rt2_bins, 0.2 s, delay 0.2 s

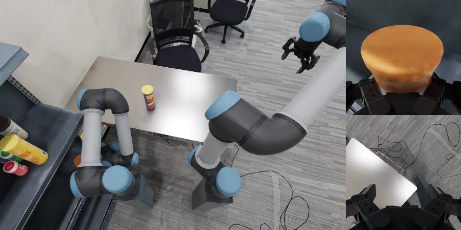R 452 -512 514, 0 0 -100, -88 -47 0, 85. L 173 618 -167, -27 83 -48, 95 31 0, 70. Camera -160 -2 1124, 49 1 -87, 2 -100 0

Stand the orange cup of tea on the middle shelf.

0 128 128 128 128 128 128 0 132 115 136 128 129 128 0
